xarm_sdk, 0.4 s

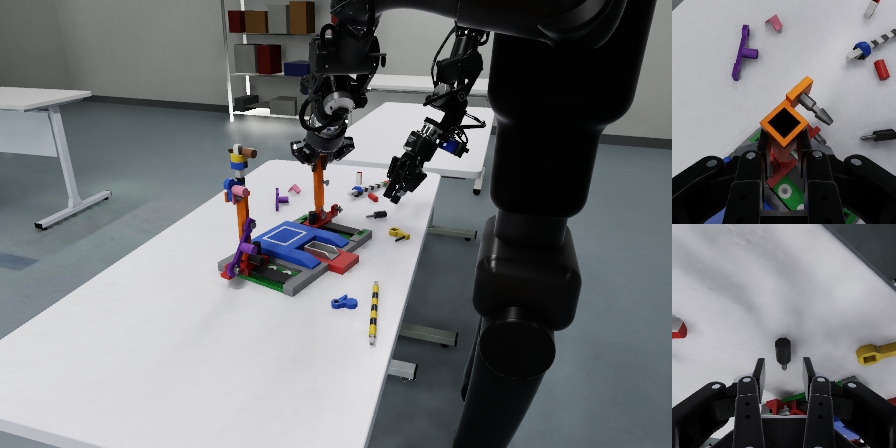R 317 -188 54, 38 33 -86, -66 75 0, 36. L 449 -42 160, 39 -58 -72, -82 -57 2, 22. Camera 28 912 470, 34 -85 -40, -93 -37 0
right.set_servo_cartesian([317.1, -187.7, 54.0, -179.7, 30.3, -138.5])
right.set_gripper_position(353)
left.set_servo_cartesian([449.4, -41.7, 159.8, 178.0, -44.2, -53.5])
left.set_gripper_position(218)

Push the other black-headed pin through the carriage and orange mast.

right.set_servo_cartesian([317.1, -187.8, 54.1, -179.7, 30.3, -138.5])
right.set_gripper_position(348)
left.set_servo_cartesian([448.5, -41.6, 149.9, 179.0, -44.0, -53.9])
left.set_gripper_position(0)
